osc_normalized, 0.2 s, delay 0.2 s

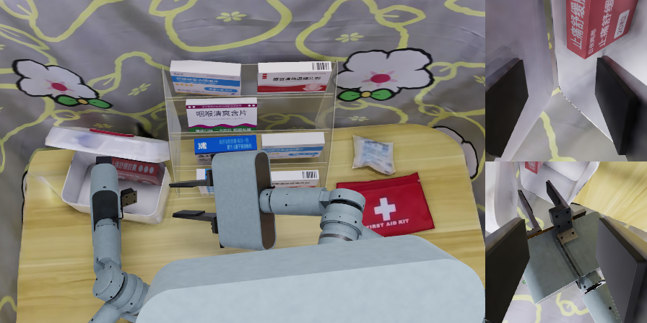R 384 115 220, 25 81 -54, -91 0 -42, 45. L 483 277 124, 79 18 -59, -62 18 -77, 48. Camera 159 31 1020, 33 -4 -94, -11 -99 0

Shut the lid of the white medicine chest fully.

[0.000, 0.000, 0.000, 0.000, 0.000, 0.000, -0.03, -0.040, 0.004, 0.053, 0.019, 0.014, 0.014, -0.09]
